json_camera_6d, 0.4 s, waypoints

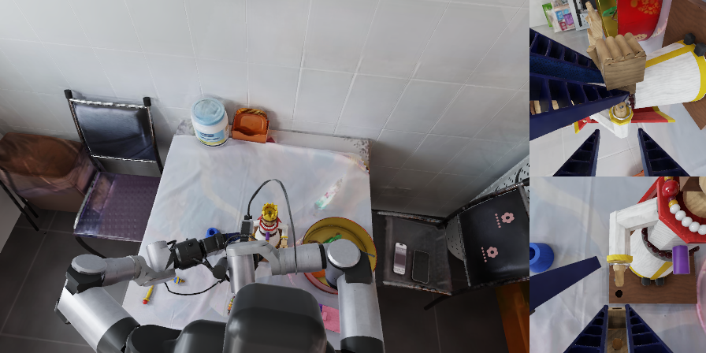R -57 243 1140, 1 -4 100, 100 7 -1, 18. L -79 207 1155, 90 -19 40, -30 42 86, 37. Camera 1264, 2 -49 -87
{"right": {"position": [-0.057, 0.243, 1.140], "rotation": [0.069, -0.997, -0.038, 0.998, 0.069, -0.008], "gripper": 0.018}, "left": {"position": [-0.079, 0.207, 1.155], "rotation": [0.332, 0.887, -0.321, -0.297, 0.421, 0.857], "gripper": 0.037}}

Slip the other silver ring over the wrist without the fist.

{"right": {"position": [-0.055, 0.234, 1.144], "rotation": [0.069, -0.997, -0.043, 0.997, 0.069, -0.014], "gripper": 0.000}, "left": {"position": [-0.087, 0.197, 1.161], "rotation": [0.234, 0.893, -0.385, -0.258, 0.438, 0.861], "gripper": 0.038}}
